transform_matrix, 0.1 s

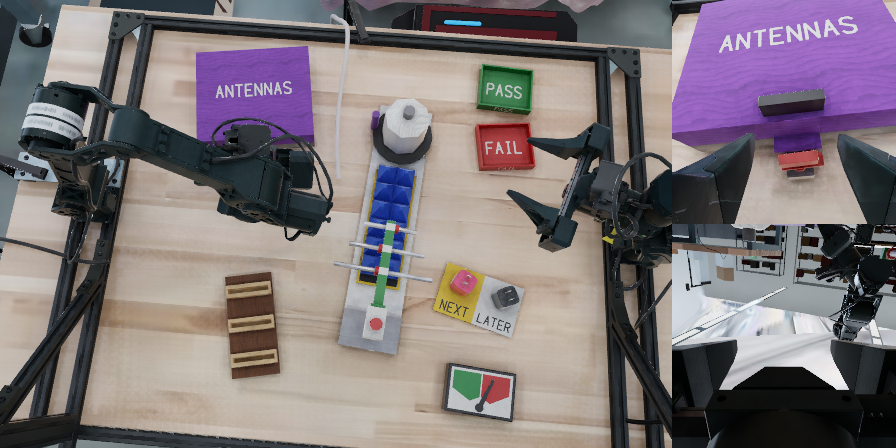R 56 -224 193, 32 95 3, -94 32 -8, 80. L 105 189 62, 72 15 -67, 9 -99 -13, 54. Camera -258 27 964, 26 2 -97, 8 -100 0
right matrix: 0.084 -0.943 0.321 0.056 0.007 0.323 0.946 -0.224 -0.996 -0.077 0.034 0.193; gripper: 0.080
left matrix: 0.685 0.085 0.723 0.105 -0.034 -0.988 0.148 0.189 0.727 -0.126 -0.674 0.062; gripper: 0.054

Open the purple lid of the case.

right matrix: 0.084 -0.943 0.321 0.056 0.007 0.323 0.947 -0.224 -0.996 -0.077 0.034 0.193
left matrix: 0.622 0.145 0.770 0.103 0.079 -0.989 0.123 0.188 0.779 -0.015 -0.626 0.046
